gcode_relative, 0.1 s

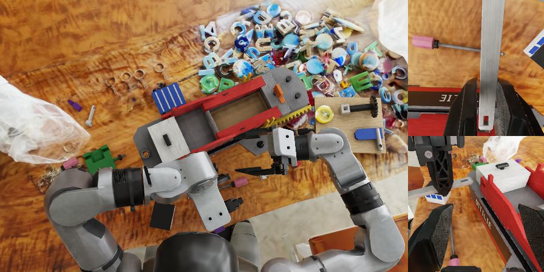R 245 -69 143, -8 96 -26, 100 8 0, 59. L 174 6 108, -7 -5 -100, -46 89 -1, 14. Camera 117 -2 846, 23 1 -97, 4 -100 0

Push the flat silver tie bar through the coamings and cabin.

T1 G91 G1 X0.0 Y0.0 Z0.0 A0.0 B0.0 C0.0 S60.4
T2 G91 G1 X0.0 Y0.3 Z-1.6 A0.1 B0.1 C-0.3 S0.0
